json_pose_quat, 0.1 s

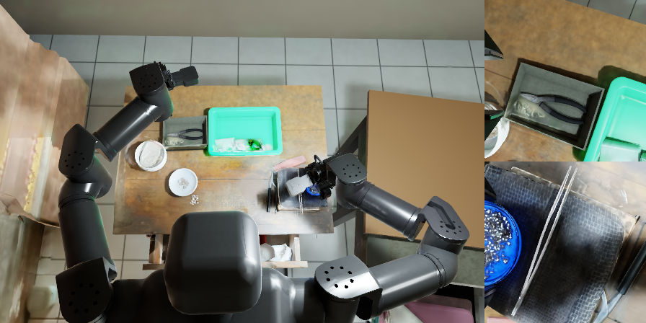R 350 -310 49, 1 0 -100, 92 39 1, 82. L 581 196 167, 0 0 -100, -94 -34 0, 50. Camera 57 -42 1259, 30 -1 -95, -1 -100 1
{"right": {"position": [0.350, -0.310, 0.049], "rotation": [0.004, 0.552, 0.834, 0.002], "gripper": 0.082}, "left": {"position": [0.581, 0.196, 0.167], "rotation": [0.002, -0.819, 0.574, 0.000], "gripper": 0.050}}

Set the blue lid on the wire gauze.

{"right": {"position": [0.348, -0.310, 0.046], "rotation": [0.003, 0.551, 0.834, 0.001], "gripper": 0.042}, "left": {"position": [0.581, 0.195, 0.167]}}
